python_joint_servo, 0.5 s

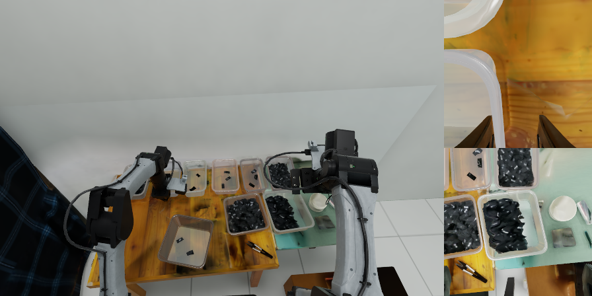R joints -14 78 99 -83 -5 -10, 281 -316 314, 48 -2 -88, -3 -100 0, 98. L joints -11 126 102 -63 -1 79, 427 187 50, 5 1 -100, -100 -1 -5, 33. Camera -88 -58 887, 68 0 -74, -4 -100 -3
right.servo_j([-0.237, 1.357, 1.729, -1.449, -0.096, -0.179])
right.gripper.move(0.098)
left.servo_j([-0.189, 2.198, 1.777, -1.104, -0.021, 1.372])
left.gripper.move(0.033)

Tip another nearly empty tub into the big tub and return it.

left.servo_j([-0.232, 2.191, 2.048, -1.359, -0.007, 1.278])
